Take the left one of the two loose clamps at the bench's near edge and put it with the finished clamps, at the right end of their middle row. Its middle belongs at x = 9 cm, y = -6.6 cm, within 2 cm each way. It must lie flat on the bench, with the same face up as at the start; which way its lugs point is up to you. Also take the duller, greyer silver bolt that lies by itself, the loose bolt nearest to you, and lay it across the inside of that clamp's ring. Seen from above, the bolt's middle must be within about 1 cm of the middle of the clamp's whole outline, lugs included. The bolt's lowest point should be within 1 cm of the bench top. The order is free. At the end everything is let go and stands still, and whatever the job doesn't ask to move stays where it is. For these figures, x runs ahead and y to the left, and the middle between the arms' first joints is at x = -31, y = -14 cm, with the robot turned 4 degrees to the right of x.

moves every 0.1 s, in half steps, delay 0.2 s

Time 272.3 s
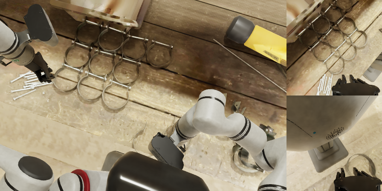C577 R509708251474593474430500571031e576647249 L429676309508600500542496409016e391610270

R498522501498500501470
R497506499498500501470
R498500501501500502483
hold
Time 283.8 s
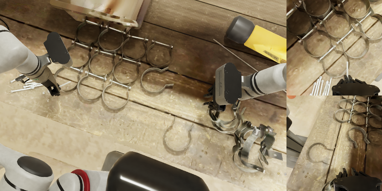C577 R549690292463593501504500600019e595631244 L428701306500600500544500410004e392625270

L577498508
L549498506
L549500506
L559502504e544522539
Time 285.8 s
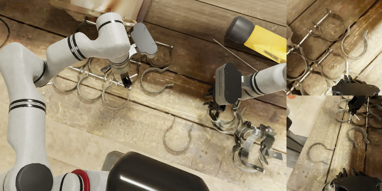C577 R549690292463593501504500600019e595631244 L486701312500600499544500410004e439630298

L579504506
L547502502
L547504502
L558508507
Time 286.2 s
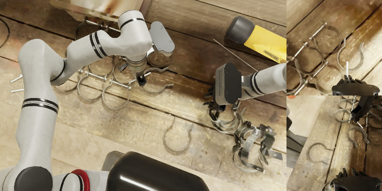C577 R549690292463593501504500600019e595631244 L497702314500600499544500410004e450629298

L572506504
L546504503
L523520500
L511534502
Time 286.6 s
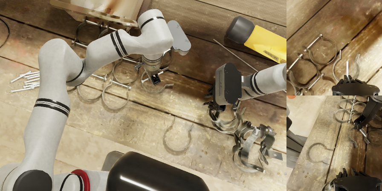C577 R549690292463593501504500600019e595631244 L507702314500600499544499410004e458629297

L511534500
L506524500
L502522499
L499522498
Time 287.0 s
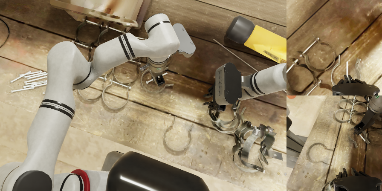C577 R549690292463593501504500600019e595631244 L510708315500600500544500410004e461630296

L497520499
L499518498
L498518501
L497520499
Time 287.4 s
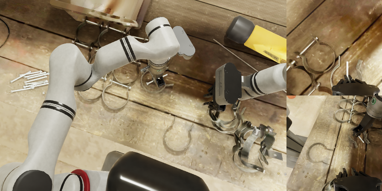C577 R549690292463593501504500600019e595631244 L510711315500600500544500410004e461632296

L497514499
L499508498500500500514
L500504500500500500511
L500504500500500500509
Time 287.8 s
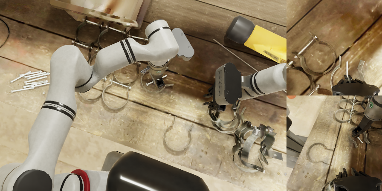C577 R549690292463593501504500600019e595631244 L510713315500600500544500410006e461633295

hold
hold
hold
hold
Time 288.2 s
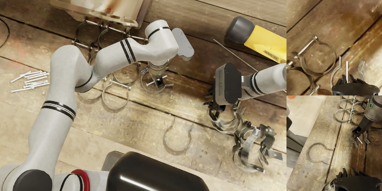C577 R549690292463593501504500600019e595631244 L510713315500600500544499410014e461632296

L500482500
L500464500
L495440498
L487428494
L470430487
L455436480
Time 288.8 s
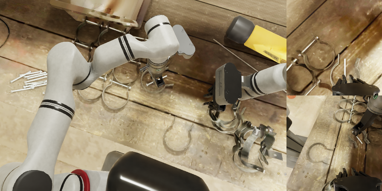C577 R549690292463593501504500600019e595631244 L508703314500600499544499410014e458629297

L453452483
L464462488
L480480492
L493492498
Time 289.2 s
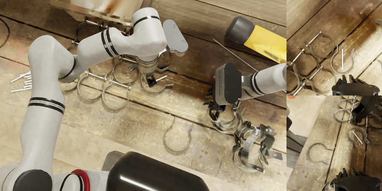C577 R549690292463593501504500600019e595631244 L500693310500600500544500410014e452626299

hold
hold
hold
hold
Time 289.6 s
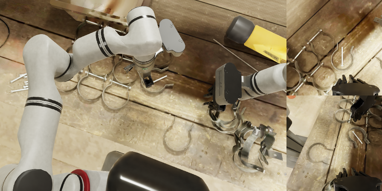C577 R549690292463593501504500600019e595631244 L499692310500600500544500410014e451625299

hold
hold
hold
hold
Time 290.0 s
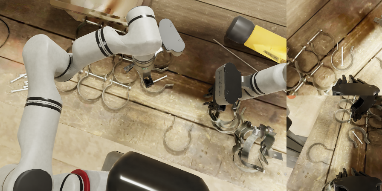C577 R549690292463593501504500600019e595631244 L499692310500600500544500410014e451625299

hold
hold
hold
hold
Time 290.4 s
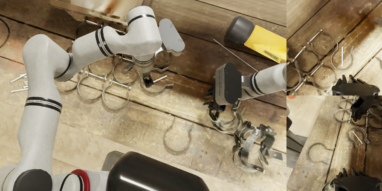C577 R549690292463593501504500600019e595631244 L499692310500600500544500410014e451625299

hold
hold
hold
hold
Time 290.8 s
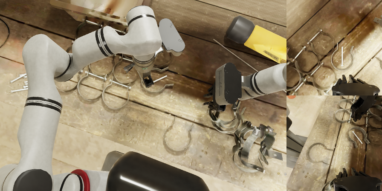C577 R549690292463593501504500600019e595631244 L499692310500600500544500410014e451625299

done
